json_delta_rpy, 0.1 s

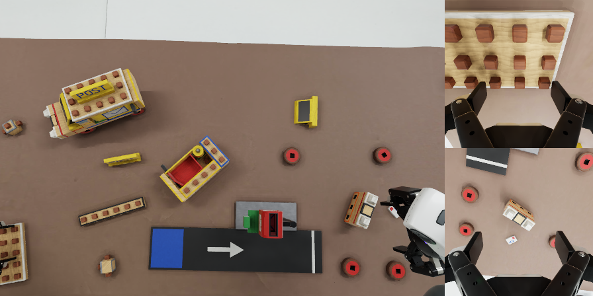R 386 -342 291, 1 0 -100, 98 20 1, 87. L 313 576 31, 4 -27 -96, 99 17 -1, 84. Camera 450 10 878, 15 -2 -99, 0 -100 2

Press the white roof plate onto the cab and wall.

{"right": {"grip": 1.00}}
